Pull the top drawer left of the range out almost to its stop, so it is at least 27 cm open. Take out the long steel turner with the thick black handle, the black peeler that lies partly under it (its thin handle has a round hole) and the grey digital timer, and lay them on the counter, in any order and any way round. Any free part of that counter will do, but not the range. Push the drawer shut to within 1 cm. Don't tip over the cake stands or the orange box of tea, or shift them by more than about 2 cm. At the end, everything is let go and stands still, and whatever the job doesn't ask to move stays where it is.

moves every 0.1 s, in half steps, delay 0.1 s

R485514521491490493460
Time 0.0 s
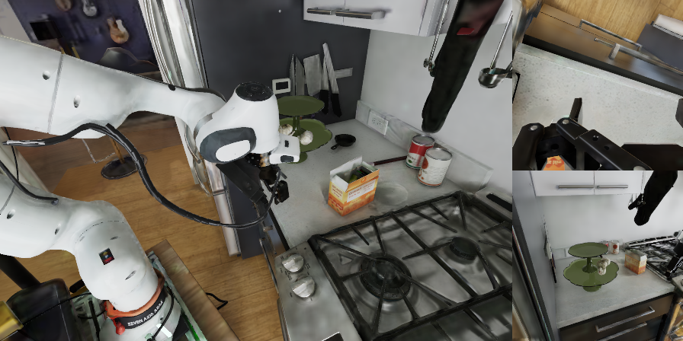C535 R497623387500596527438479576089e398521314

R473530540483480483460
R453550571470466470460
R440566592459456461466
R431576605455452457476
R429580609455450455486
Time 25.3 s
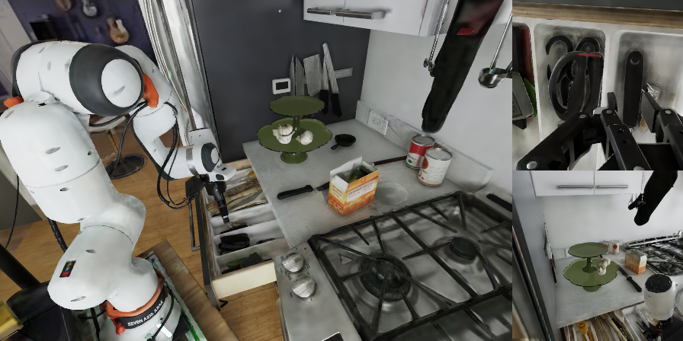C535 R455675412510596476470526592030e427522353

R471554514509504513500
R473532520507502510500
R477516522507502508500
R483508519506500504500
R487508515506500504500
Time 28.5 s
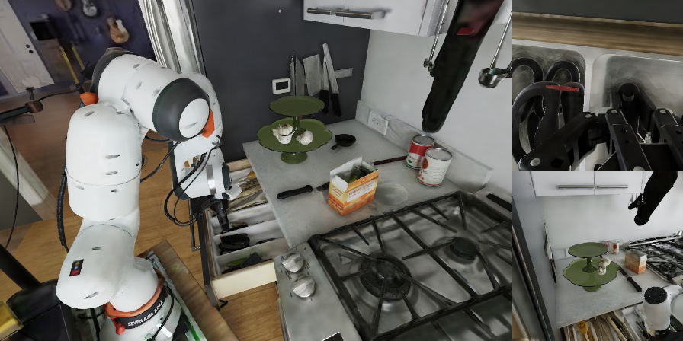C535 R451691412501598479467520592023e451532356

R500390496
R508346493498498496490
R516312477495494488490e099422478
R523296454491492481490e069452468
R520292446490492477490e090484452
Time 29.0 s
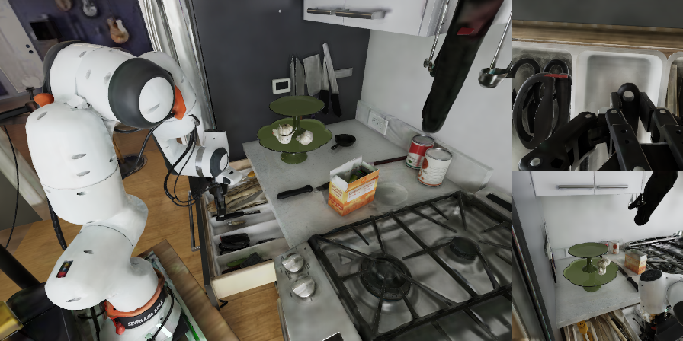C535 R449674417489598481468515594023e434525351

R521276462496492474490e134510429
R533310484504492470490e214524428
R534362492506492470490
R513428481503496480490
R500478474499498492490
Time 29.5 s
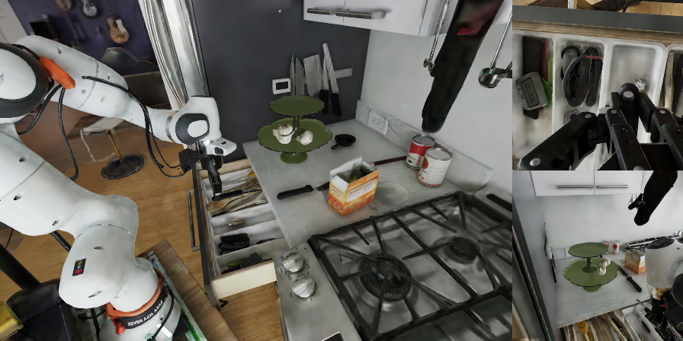C535 R451646415499598479467520592023e391522345

R498500472
R498506474
R499504480
R499498488
R502494494
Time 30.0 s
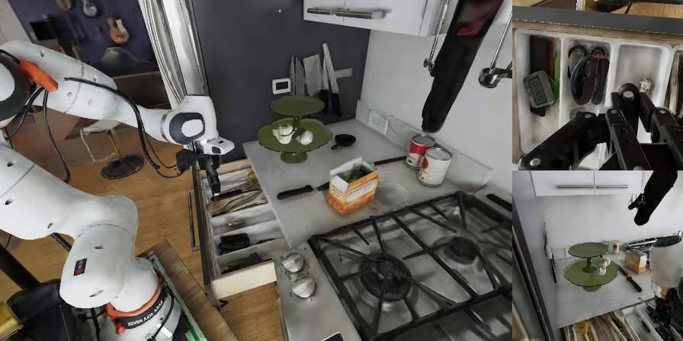C535 R451645412500598479466520592023e385523343

R502494498
R502496500
hold
hold
R500504502
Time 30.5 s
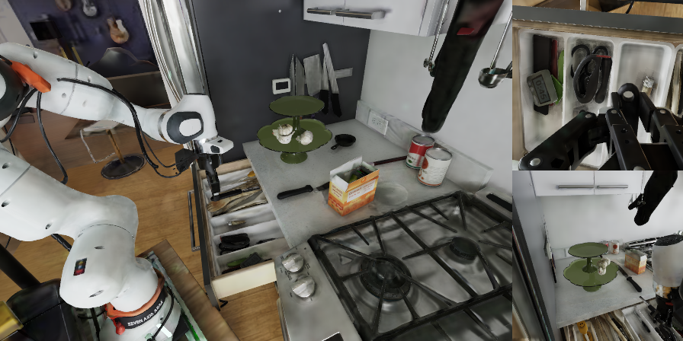C535 R451644411501598479467520592023e383524343

R498504502
hold
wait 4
R526486498502500502490
R552472492506498504490
R595452485510496505490
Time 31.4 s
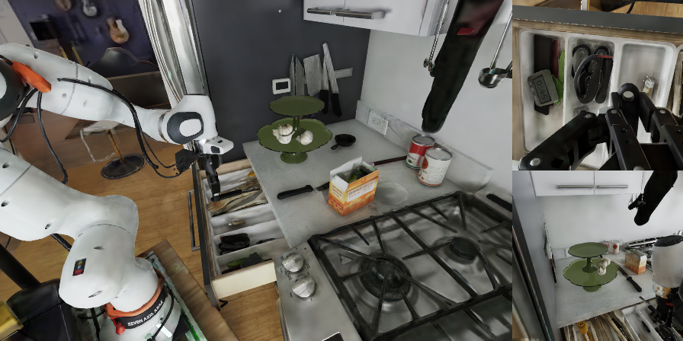C535 R452644411501598478467521592023e383524343

R631436479515496507490
R655446473517496507490
R664464469515494507490
R666494468513494507490
R669516474513492507490
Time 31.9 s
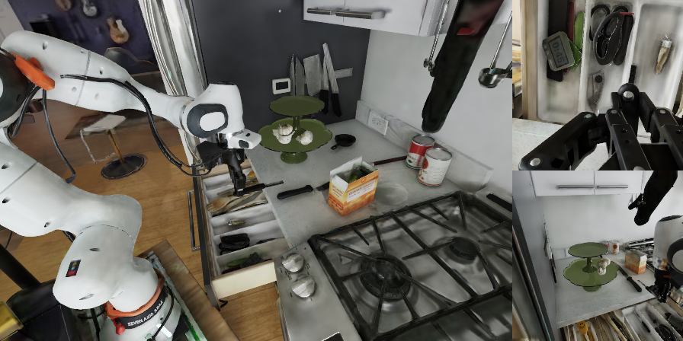C535 R476635405498599488465511593023e391522345

R665530480513492507490
R661534483515494509490
R644544490513494507490
R626554497511494507490
R591566506506496504490
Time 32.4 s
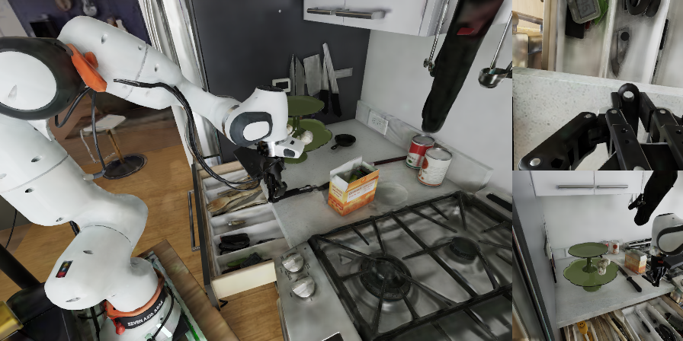C535 R503639398495600495462503592023e414519347

R563574516504496502490
R539568517
R527558516
R521536513
R519520509
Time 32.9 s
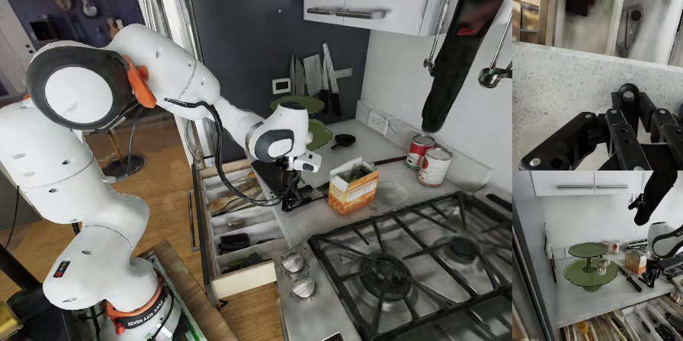C535 R512650399493600498459499591023e431521345

R517510507
R514506505
R514506503
R510508503
R504506504
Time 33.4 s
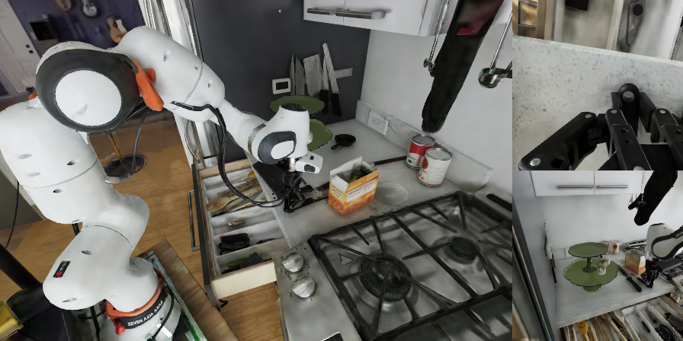C535 R514651399494600497460500592023e434522345

R502506504
hold
hold
hold
hold
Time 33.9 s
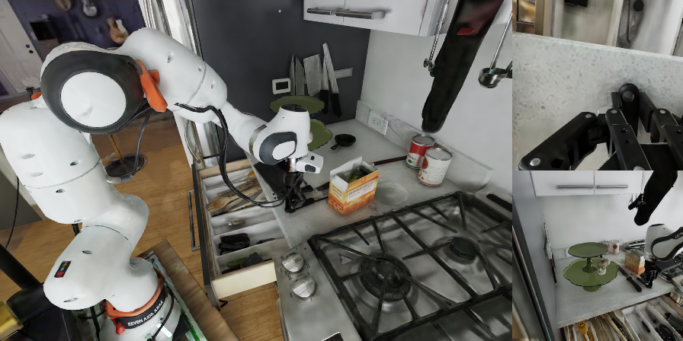C535 R514652400494600497460500592023e435522345

hold
hold
R498498498500500502514
R498496498500500502513
R488466497500502500513
R479436493500506500505
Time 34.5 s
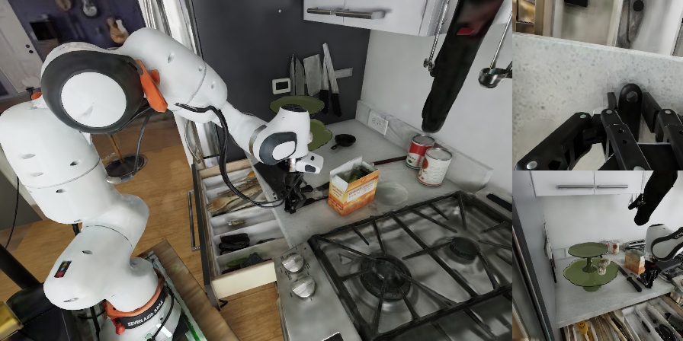C535 R514652400494600497460500592033e434522345

R444436474502532498524
R409444454502554494524
R381464432501572490523
R364482415497582488514
R361490407497588484505
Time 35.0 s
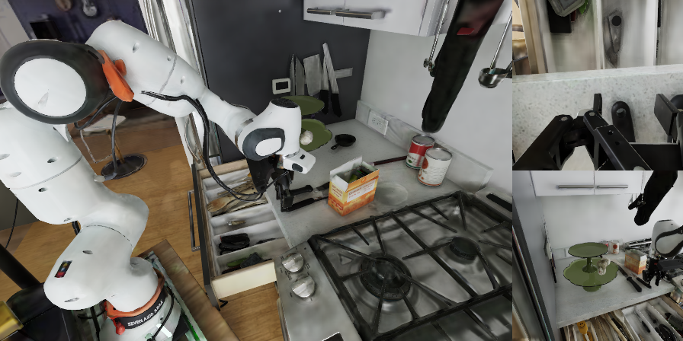C535 R505646398493600502486497599057e419520346

R367494405499590480500
R373494405498590478500
R377496404498592476500
R391514405498592476500
R403532406500592476500e296598454
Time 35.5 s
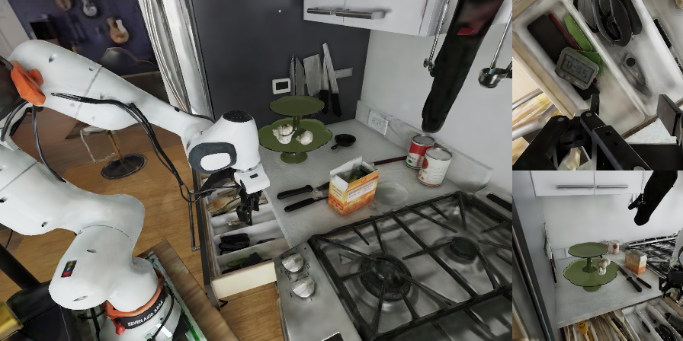C535 R481647387500600504540497592059e387523345

R444578418499582480527
R487614427499570482527
R520628442499552486524e579480603
R535628453498538494515
R530606476500524500505
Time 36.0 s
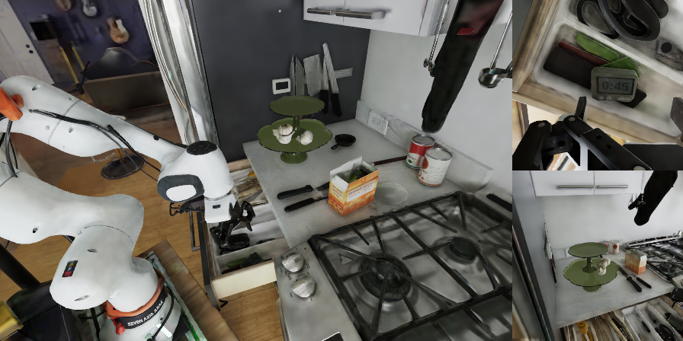C535 R474661376514599501574489566084e373530347

R520590497504516506500
R511562511507510508500
R505538514507506508500
R503518510504504506500
R504508502
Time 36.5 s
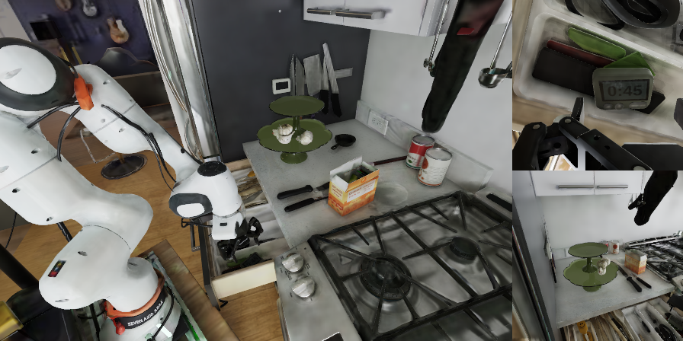C535 R476674374513599500580489560086e398523356

R506502494
R507502489
R507500489
R505500492
R504498496
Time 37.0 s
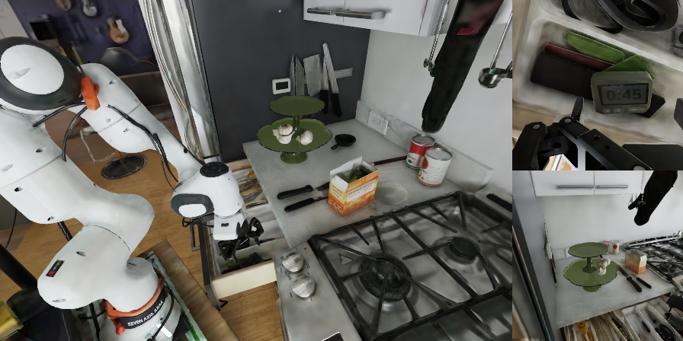C535 R477675375512599500580490559086e400522356

hold
hold
hold
hold
R504518498498500498500
R506540498494500496500
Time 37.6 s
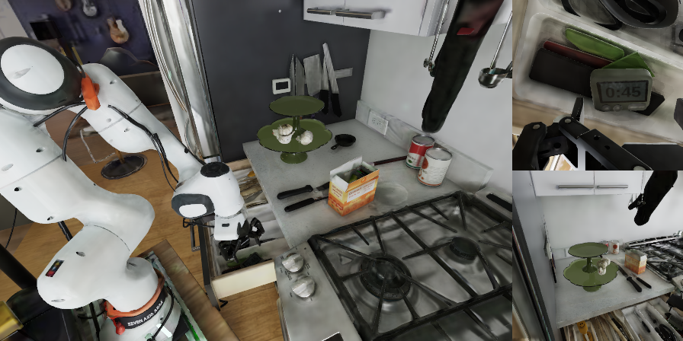C535 R477674374513599500580490560086e402523357

R506554498
R500562504
R497558512506504504500
R497550518510504503500e633504483
R498542522512504501500e611508484
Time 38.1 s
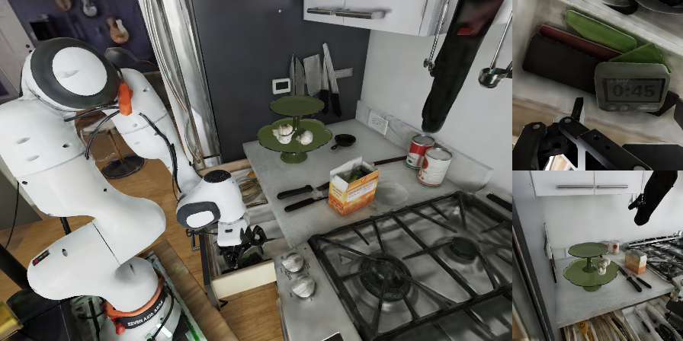C535 R479682371515599493578493562086e415523361

R500538524510504501500e596512491
R500528524510504499500e572510491
R500500500500500500500
R500500500
R490500497
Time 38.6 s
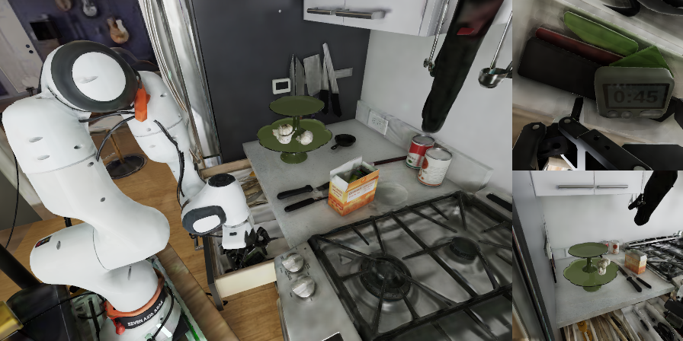C535 R482684372516599495578491562087e423524360

R488500497
R490500499
R492500499
R494500498
R494500498
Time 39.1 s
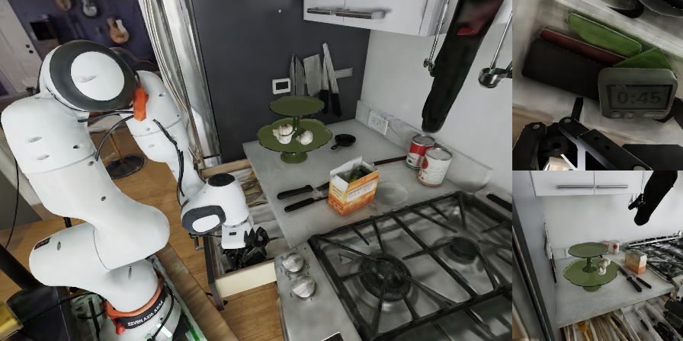C535 R482684371515599494578492562087e423524360

R496500500
hold
hold
hold
hold
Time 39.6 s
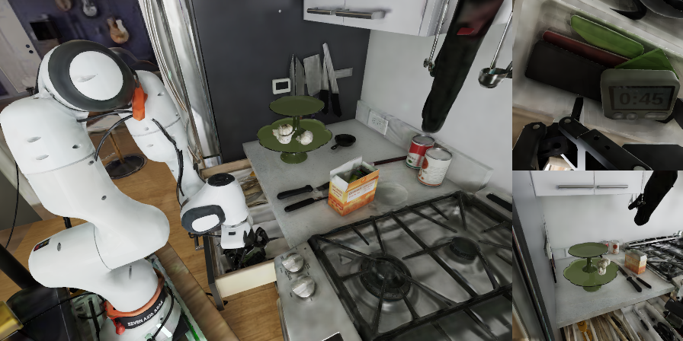C535 R481684371515599494578492562087e422524360

hold
R499500508500502502500
R499498514498502504500
R500496522496504506500
R504494530497506508500
R510500523496504504500
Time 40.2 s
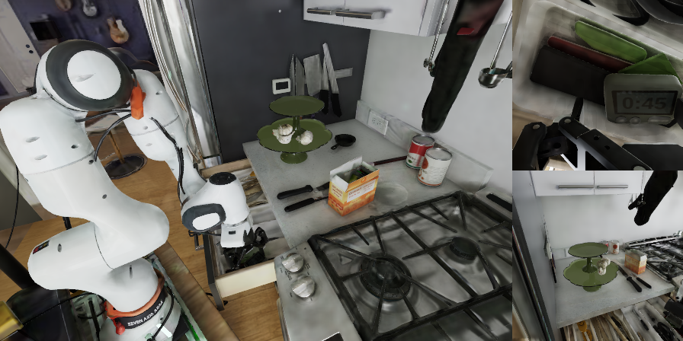C535 R479684372511599493579495561087e421524361

R511508515
R510516505
R508522499
R512522501
R516520503
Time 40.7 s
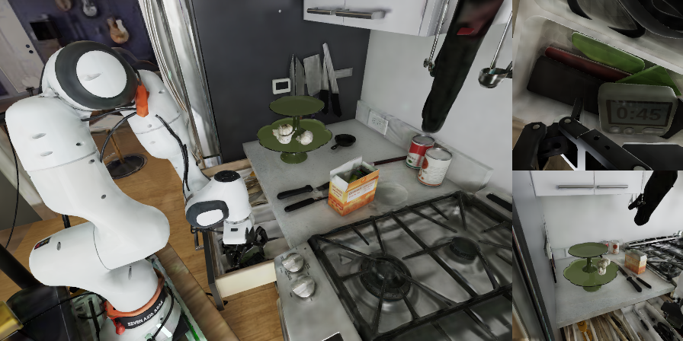C535 R479687374508599491580499560087e421525364

R516512505
R519506507
R519500509
R519498509504500496500
R519496509504500496460
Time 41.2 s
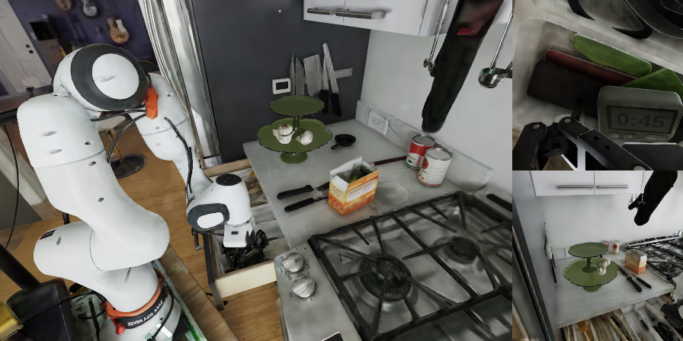C535 R479689373507599490581500559087e424526366

R519496509504500494460e501504508
R517496509504500496460e499504508
R511498507502498498460
R506500504500498498460
R504500500500500498460
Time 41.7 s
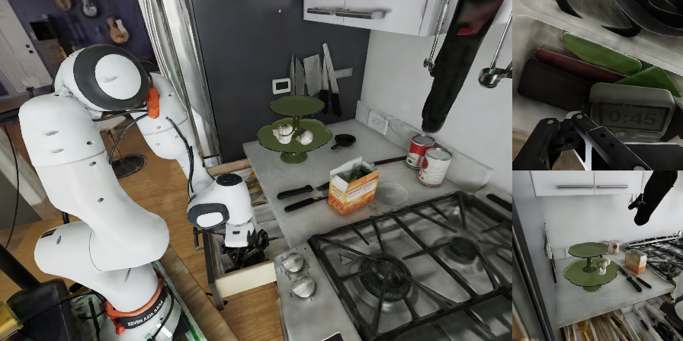C535 R481689374509599492580497559072e425527367

R500500500500500500460
hold
hold
hold
hold
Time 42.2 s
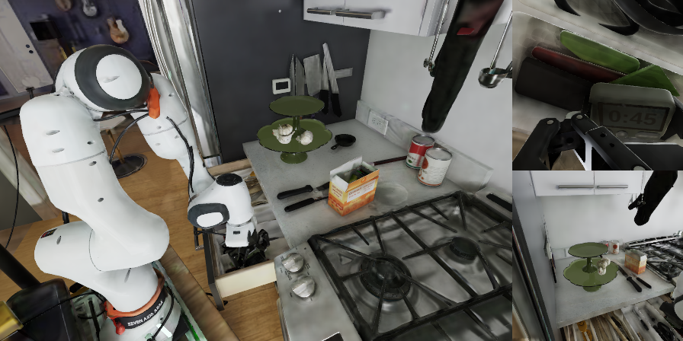C535 R481689374510599492580497560072e424527367

hold
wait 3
R498494502
R496486504498500502490
R496480504
R494478506496502502490
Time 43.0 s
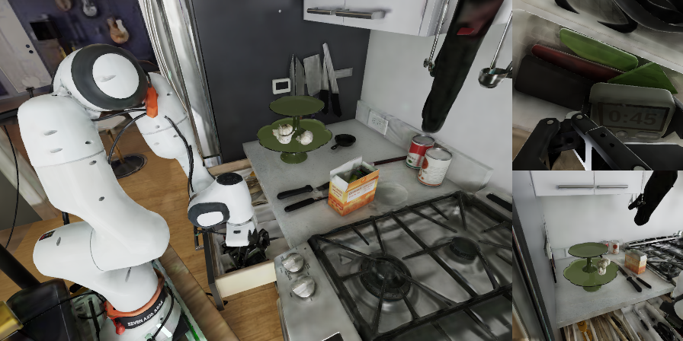C535 R482688374510599492580497560072e423527367

R490478507
R488478503
R488478501494502502490
R488478495494502504490e444498502
R488472495490504503490
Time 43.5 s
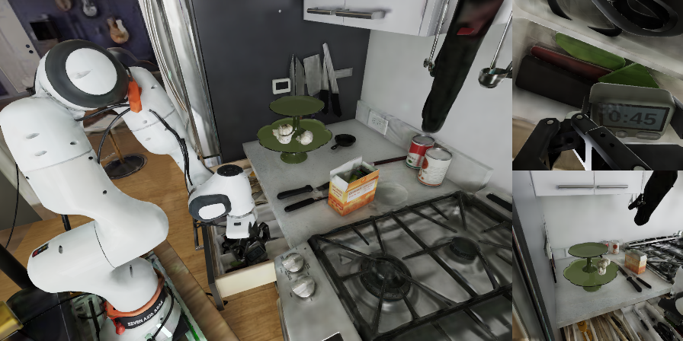C535 R482683377509599492580498560072e415525365

R490464495490504503490
R494450498488502501490
R496442498488502499490
R498426498488502499490
R500414494486504499490
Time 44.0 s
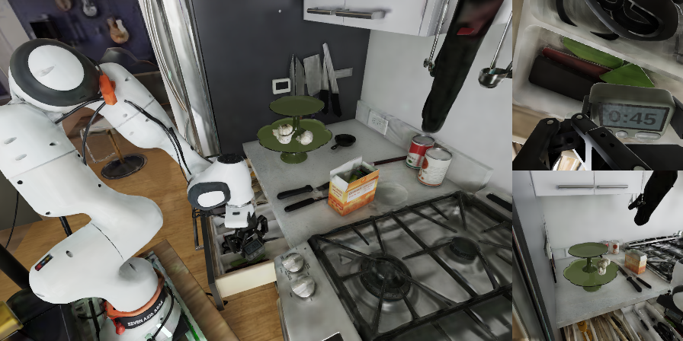C535 R480675379507599489580501560072e401526365

R505394490486504497490
R511378485486504497490
R513372479486504495490
R514372473486502497490
R506412468488502497490
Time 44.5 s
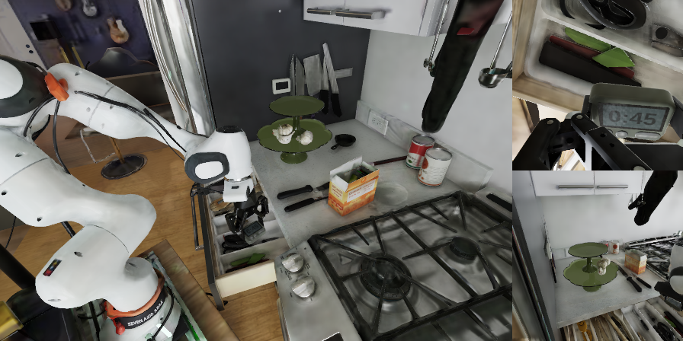C535 R483656382507599485580503559072e380532363

R500452466490502499490
R494486466490504503490
R490502467490504505490
R492506468492504505490
R492506470492504505490
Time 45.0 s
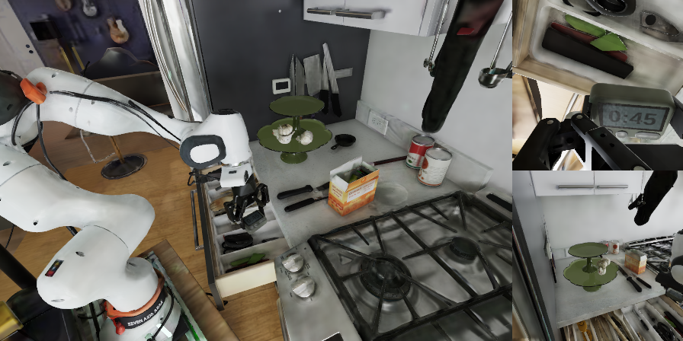C535 R484646381510598483580502560072e371536363

R494506472494504504490
R496506478496504502490
R499504488
R500504496
R502502500
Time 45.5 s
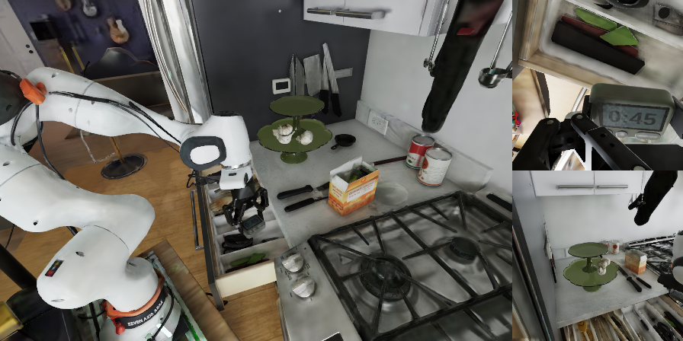C535 R483647378508598480581506559072e371536363

hold
hold
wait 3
R537492509500500498490
R571482517498500496490
R626482529496500494490
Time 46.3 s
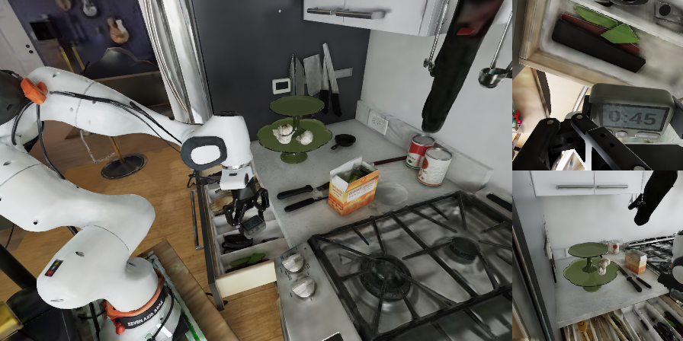C535 R484646377508597479581506558072e374535364

R665488541498500494490
R678500550500500496490
R676508554504500498490
R644526554506498500490
R614542554508498499490
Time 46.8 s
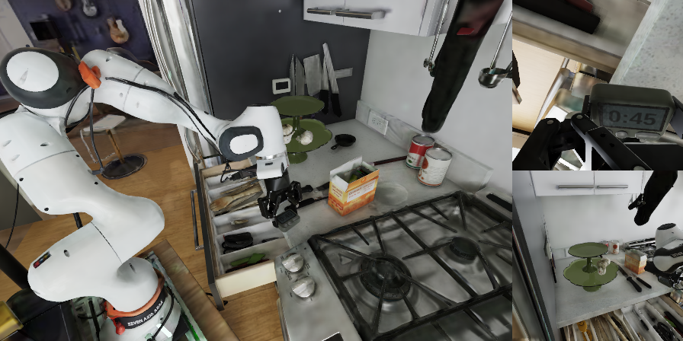C535 R512645379513595472582506557072e397532374

R571548547506498500490
R543546539
R520532531
R510518523
R505508520
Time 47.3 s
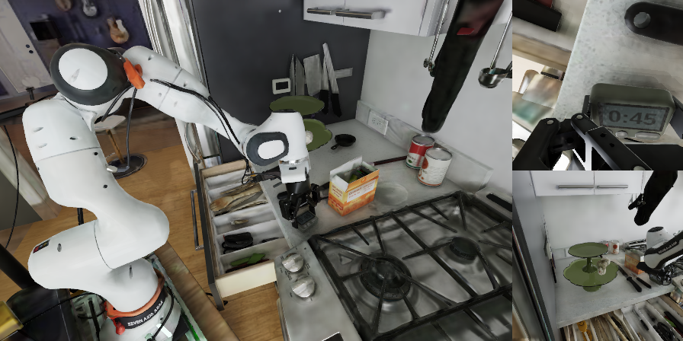C535 R524652383511596475582505557072e415531376

R507502516
R507502514
R507502514
R505502510
R502502506
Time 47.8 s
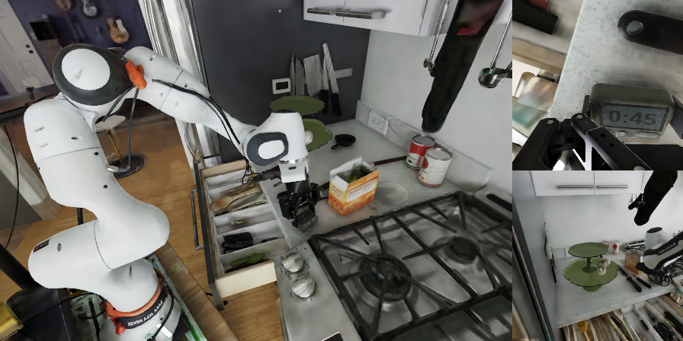C535 R524652385512596475581505558072e415531377

hold
hold
hold
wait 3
R500498500500500500517
R500496500500500500517
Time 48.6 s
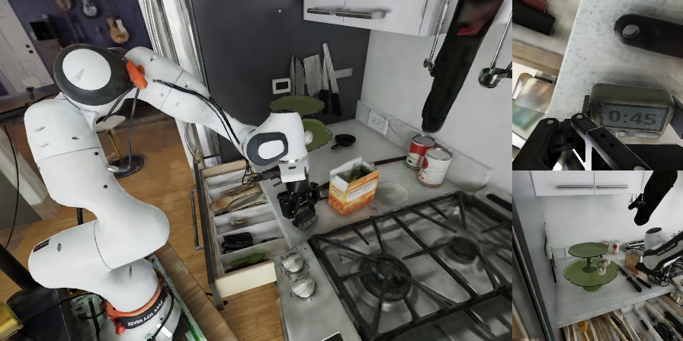C535 R524653386513596475581504558072e415531377

R494466498500498500517
R486436499500498500511
R436438508500484502500
R427456511500482504500
R377484519501468508500
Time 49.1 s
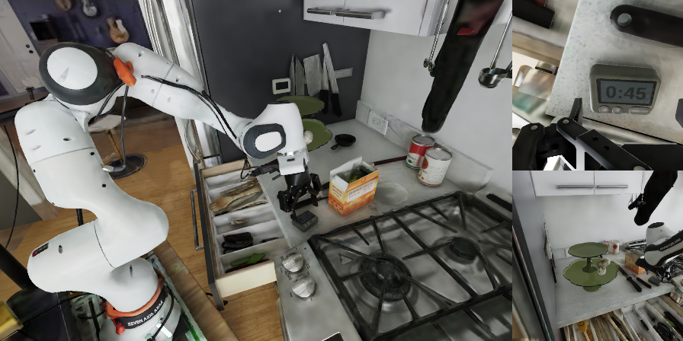C535 R524645387516596476580501560089e409530374

R341508517499458510500
R313520515499448510500
R299522518501444508500
R298520514500442504500
R304518510500442502500
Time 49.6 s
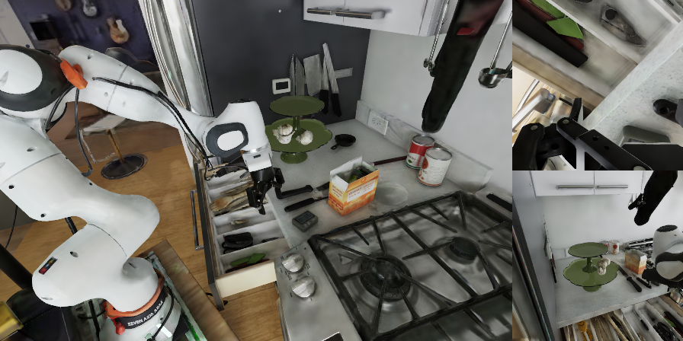C535 R496645396516597483560504580089e388529363

R308518505500442502500
R310518503502442502500
R310518501502440504500
R310518501502440506500
R310518503501442508500
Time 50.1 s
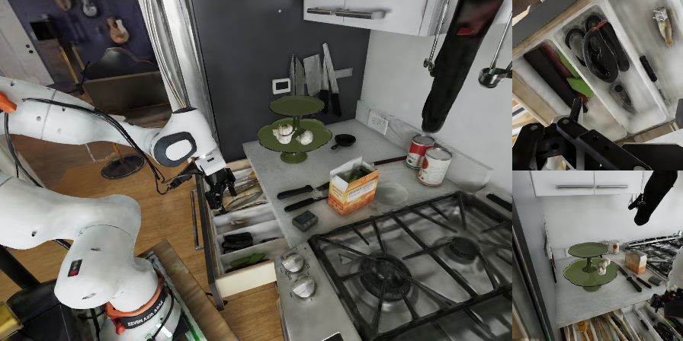C535 R460648404521597492527502596089e364535340

R312520503501442508500
R314520505501442510500
R316532507501442508500
R320542507499442508500
R370588503497454508500
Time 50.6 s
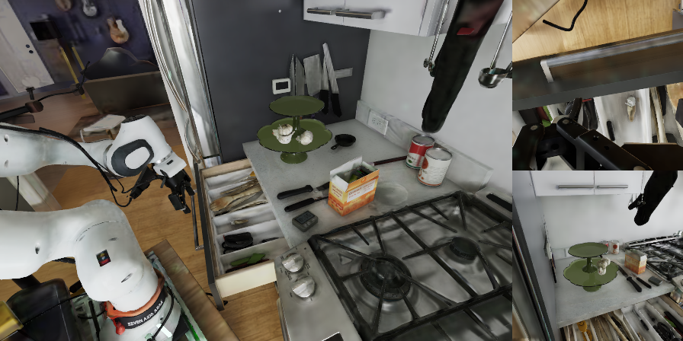C535 R425650411520598503491499600089e358541315

R418628502496468506500
R478656500495482508500
R510668495491490513500
R518642497491496517500e591420738
R508612501494500523500e597440710
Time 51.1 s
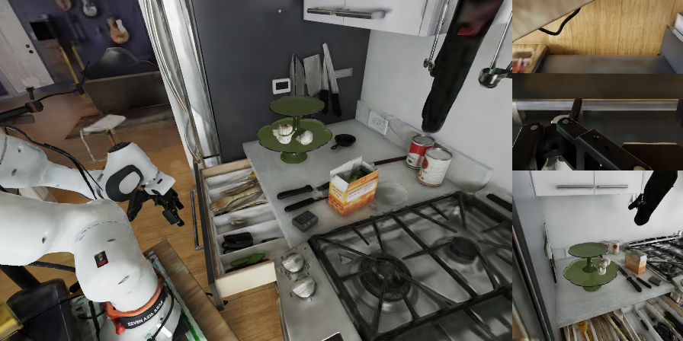C535 R417670413526596507474501597089e361537324

R489566509498500524500
R476532508499498518500
R472514504501496514500
R474508496501496508500
R479506491498496506500
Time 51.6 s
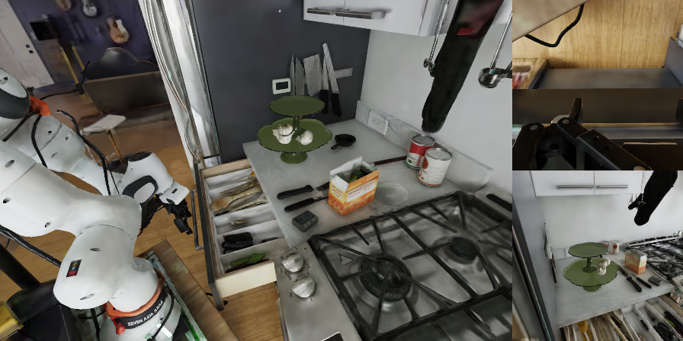C535 R419681414519598505475500597089e371531348

R485504491498496504500
R489502493
R491502493
R493502492
R498502494
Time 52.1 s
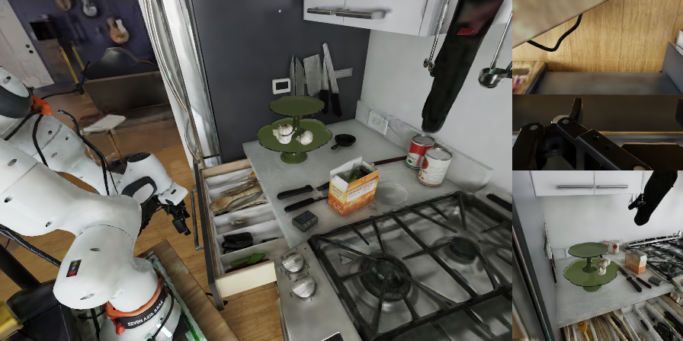C535 R417681414517598505474500596089e371531348

R500500494
R502500494
R504500496
R504498498
R504498500
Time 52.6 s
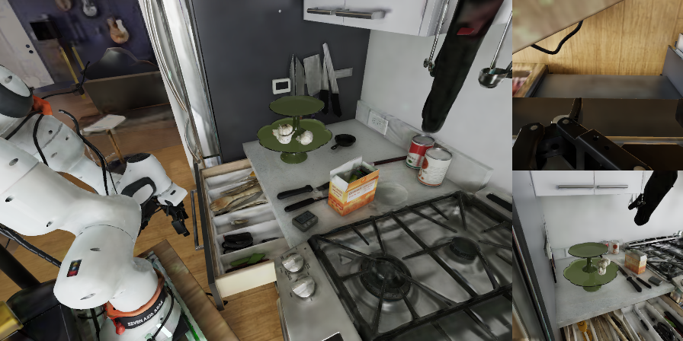C535 R416682413516599504473501596089e372530348

R504498502
R504498504
R504498504
R504498502
hold
hold
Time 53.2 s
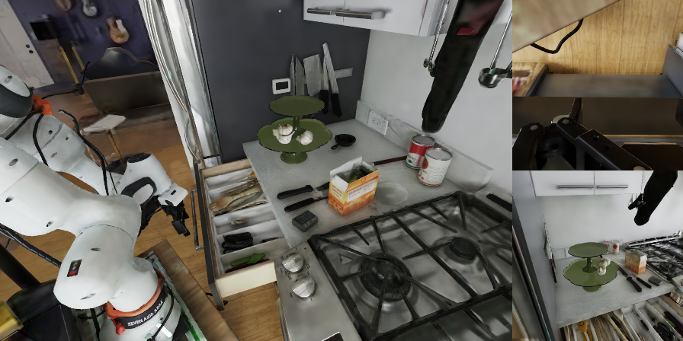C535 R416682413517599504473500596089e372530348

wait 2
R508500503
R518500505
R526500506
R533502508
R545502511500500498500
R551504514500500496500
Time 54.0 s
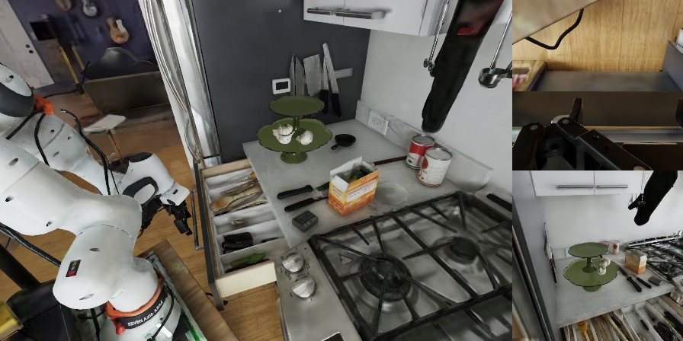C535 R419681414518598505474500597089e373530349

R566506519501498492500e495516548
R586504528503500488500e492524561
R613504536505500482500
R637502543506502476500
R656502547506502470500
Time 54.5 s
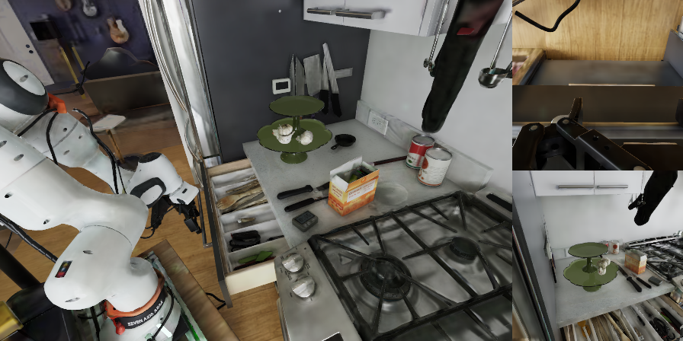C535 R429682416522597507473499596089e374532357

R666502551506502468500
R672502550508502467500
R672504550508502467500
R666504551506502470500e587544620
R660506549506502474500e606540609
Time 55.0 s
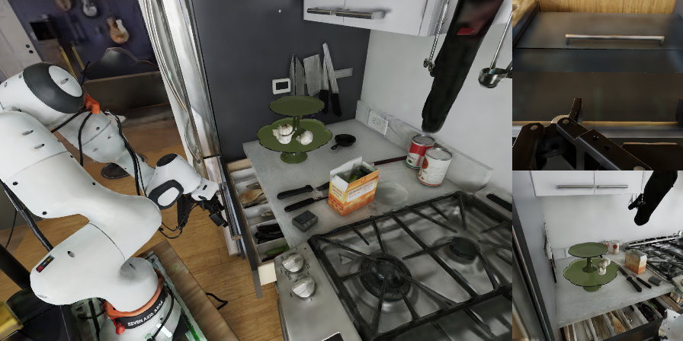C535 R456682423539592511473500596089e381537374

R646506548505500480500
R633506545503500484500
R615506544503500490500
R601504543503500492500e577526547
R587504540503498492500
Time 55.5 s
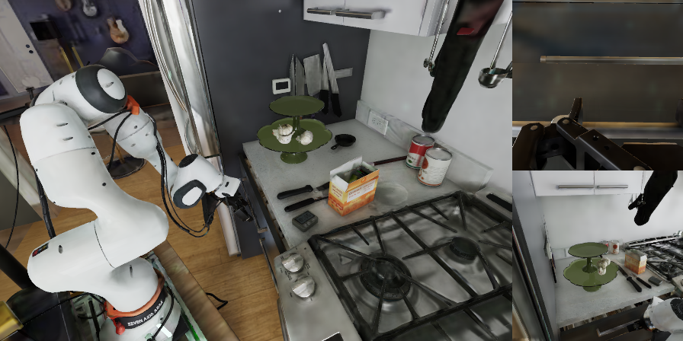C535 R479682428548587512474501597089e396541387

R575504539504498494500
R562504534
R552502530
R522498523e503512512
R493494515e480504501
